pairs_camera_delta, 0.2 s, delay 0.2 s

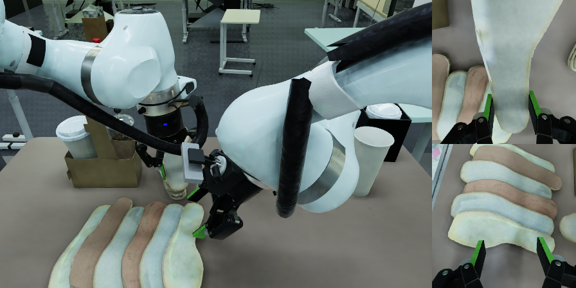R -38 138 601, -61 60 51, -18 -74 65, 74. L -92 60 708, 9 81 58, 96 -23 16, 49. Camera 562, 0 -83 -56

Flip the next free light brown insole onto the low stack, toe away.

R: position x=-9 y=+9 z=+10 rotation rx=+15.5 ry=-18.3 rz=-33.1 grip=+1 | L: position x=-19 y=-10 z=+86 rotation rx=-1.6 ry=-4.3 rz=+3.7 grip=-40
